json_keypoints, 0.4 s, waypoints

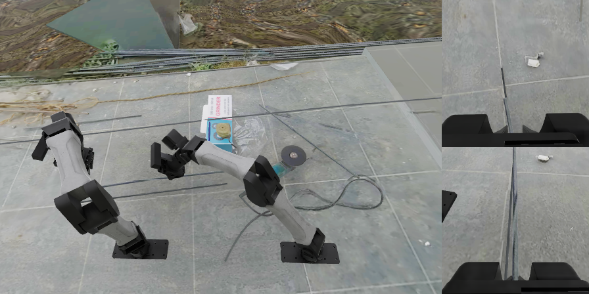R 255 213 81, -12 67 -74, 98 18 0, 7. L 221 484 191, 0 42 -91, 100 0 0, 22. Camera -198 -22 946, 57 4 -82, 3 -100 -3
{"right": {"points": [269.3, 132.8, 169.2, 241.5, 210.4, 81.0, 267.8, 215.3, 81.1]}, "left": {"points": [220.4, 433.4, 299.3, 241.7, 484.1, 190.6, 199.8, 483.9, 190.4]}}

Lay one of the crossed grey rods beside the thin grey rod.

{"right": {"points": [271.3, 160.0, 111.5, 251.2, 236.0, 20.3, 271.1, 238.6, 20.3]}, "left": {"points": [220.5, 433.4, 299.3, 241.5, 484.1, 190.6, 199.8, 483.9, 190.4]}}
